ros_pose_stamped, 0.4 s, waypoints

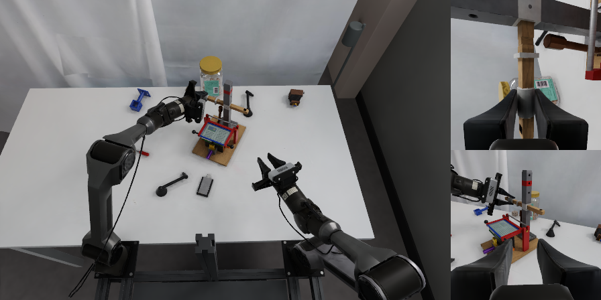R 259 -172 197, 88 44 -16, 44 -90 -1, 29. L 552 32 152, 71 -60 -38, -35 16 -92, 20. Camera -142 -38 951, 50 -1 -87, -1 -100 1
right_pose: {position: {x: 0.2595, y: -0.1723, z: 0.1975}, orientation: {x: -0.743, y: -0.170, z: -0.630, w: 0.150}}
right_gripper: {position: 0.0287}
left_pose: {position: {x: 0.5523, y: 0.0324, z: 0.1523}, orientation: {x: -0.388, y: 0.734, z: -0.518, w: 0.207}}
left_gripper: {position: 0.0199}

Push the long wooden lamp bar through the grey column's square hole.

right_pose: {position: {x: 0.2586, y: -0.1719, z: 0.1975}, orientation: {x: -0.743, y: -0.171, z: -0.630, w: 0.151}}
right_gripper: {position: 0.0294}
left_pose: {position: {x: 0.5442, y: 0.0164, z: 0.1523}, orientation: {x: -0.386, y: 0.733, z: -0.521, w: 0.206}}
left_gripper: {position: 0.0000}
